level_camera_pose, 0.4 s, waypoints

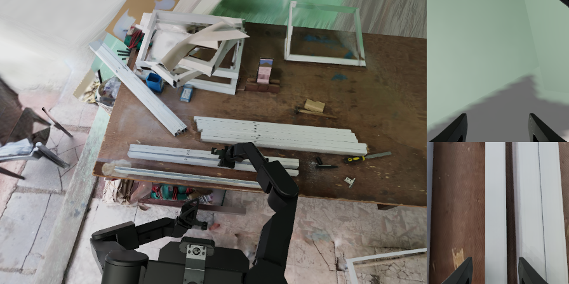R 55 1233 496, -50 87 6, 13 0 99, 37. L -55 1097 247, 48 -74 47, 10 57 81, 48. Camera 1297, 2 90 44, 100 -2 0
R514808374450587506513500599037 L486774312548426547510557581048

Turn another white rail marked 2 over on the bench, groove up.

R509816373451587506513501599037 L486774312548426547510557581049
